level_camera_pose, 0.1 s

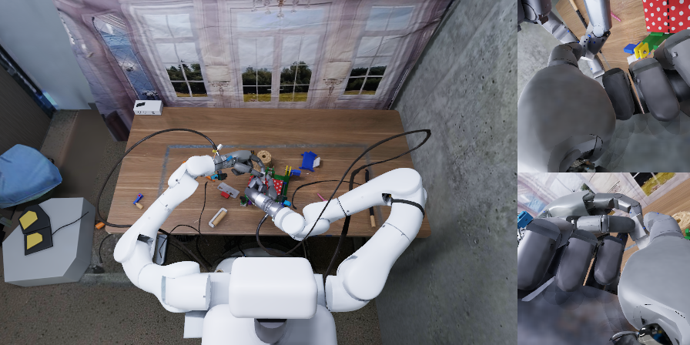R 24 1045 560, 13 1 99, 99 -8 -13, 26, tips -65 -142 233, -61 -175 232, -26 -135 139, -12 -144 129, 5 -151 122. L 27 1042 570, 70 52 -48, 19 52 84, 10, tips -64 158 216, -64 176 215, -32 147 125, -13 153 117, 9 153 118. Camera 1335, 1 88 48, 100 -1 0
R506761390513501599599492487026t500500500i500500500m500500500r500500500l500500500 L507761392570552452519552584010t500500500i500500500m500500500r500500500l500500500

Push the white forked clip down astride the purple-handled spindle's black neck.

R506761388514501599599492487029i500501500 L507760392570552452519552583000
